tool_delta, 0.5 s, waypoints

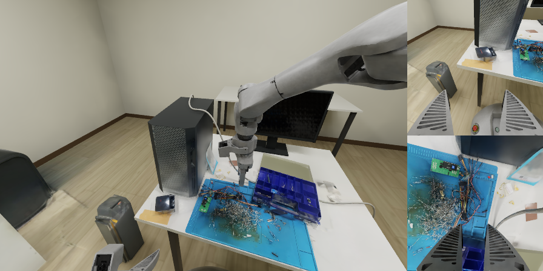R 163 527 539, 8 99 14, 11 -14 98, 52. L -209 574 261, -2 65 76, 100 1 2, 119. Base. Camera 641, 0 50 87, 100 0 0

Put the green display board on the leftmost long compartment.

R549473514493495433501 L500500500500500500500 B500500500
